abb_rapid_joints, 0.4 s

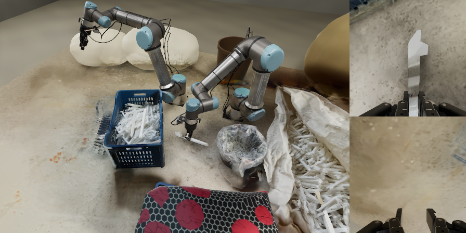R joints -8 -70 66 -107 -69 -55, 122 -984 392, 31 -38 -87, 65 76 -10, 42. L joints 41 -82 123 -132 -90 -136, 402 -14 59, 0 0 -100, -100 5 0, 17. Camera 1148 168 1066, -64 -25 -72, -36 93 0
T_ROB_R: MoveAbsJ [-8.5,-69.9,66.1,-107.0,-68.9,-55.3], vmax, fine, tool0;
T_ROB_R: g_MoveTo 42.2;
T_ROB_L: MoveAbsJ [41.2,-81.9,123.2,-131.7,-89.9,-135.8], vmax, fine, tool0;
T_ROB_L: g_MoveTo 16.8;

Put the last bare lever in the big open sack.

T_ROB_R: g_MoveTo 41.7;
T_ROB_L: MoveAbsJ [49.0,-81.5,115.0,-123.4,-89.5,-120.6], vmax, fine, tool0;
T_ROB_L: g_MoveTo 0.0;
